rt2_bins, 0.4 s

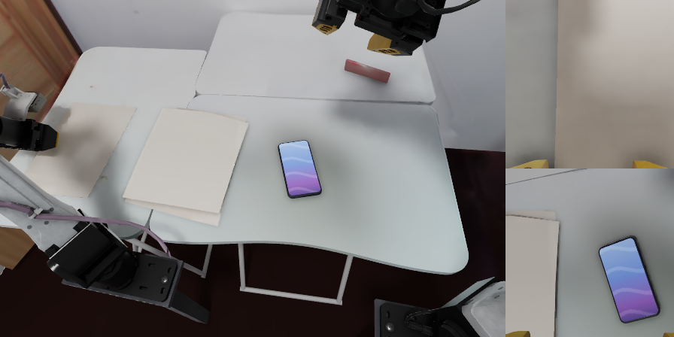R 271 -64 326, 46 29 -84, 0 -95 -33, 52. L 255 593 16, 47 0 -88, 3 -100 2, 32. Camera -77 -30 554, 51 17 -84, 20 -98 -8

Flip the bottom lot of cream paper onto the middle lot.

0 128 128 128 128 128 128 116 128 128 128 128 127 128 167
